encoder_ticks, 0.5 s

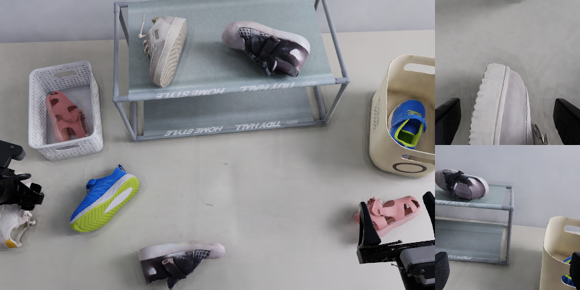R joints 8 2 0 6 9 -10, 187 -280 243, 99 11 -8, 12 -99 7, 100. L joints 30 100 -47 -18 32 62, 280 443 39, 22 1 -97, -26 -96 -7, 82. Camera 9 8 855, 43 0 -90, 0 -100 0
2142,2067,2045,2121,2155,1940,100,2388,3185,1517,1845,2407,2752,82

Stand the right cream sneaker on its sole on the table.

2142,2067,2045,2121,2155,1940,100,2388,3186,1517,1843,2407,2760,6
